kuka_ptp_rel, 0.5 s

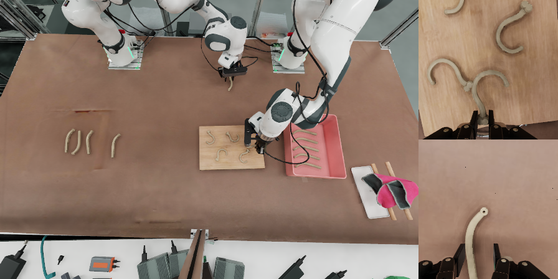R joints 62 42 16 -96 -17 135 78, 164 138 43, 1 0 -100, 14 -99 0, 41. L joints -10 31 -14 -111 15 140 59, 573 271 56, 1 1 -100, -100 10 -1, 17. Camera 839 27 932, -32 0 -95, -1 100 0

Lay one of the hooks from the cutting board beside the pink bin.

R: PTP_REL {A1 -3.98, A2 -7.81, A3 -2.10, A4 -12.64, A5 2.90, A6 5.69, A7 8.45}
R: GRIP(35.4)
L: PTP_REL {A1 2.35, A2 -11.34, A3 1.06, A4 -10.90, A5 -5.07, A6 -0.14, A7 -9.53}
L: GRIP(0.0)
